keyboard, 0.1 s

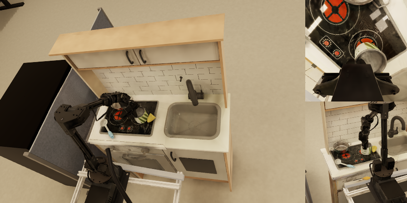R -360 853 563, 1 100 1, 78 -1 63, 6. Camera 916, -25 78 57, 95 30 0

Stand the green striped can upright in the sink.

> r7 x6
